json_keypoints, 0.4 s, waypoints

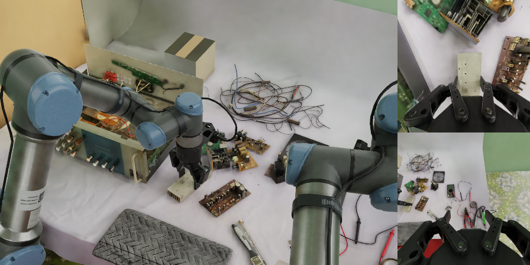R 370 -467 401, 45 -1 -89, -2 -100 0, 87. L 457 68 19, 0 0 -100, -22 -98 0, 55. Camera -581 -507 1307, 65 34 -68, 46 -89 0
{"right": {"points": [315.6, -466.0, 507.9, 370.7, -413.8, 400.6, 368.9, -521.1, 401.2]}, "left": {"points": [457.8, 68.2, 139.1, 449.4, 32.0, 19.0, 465.5, 104.9, 19.1]}}

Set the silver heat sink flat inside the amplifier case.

{"left": {"points": [457.6, 65.0, 149.8, 453.9, 49.0, 29.7, 461.3, 82.6, 29.9]}}
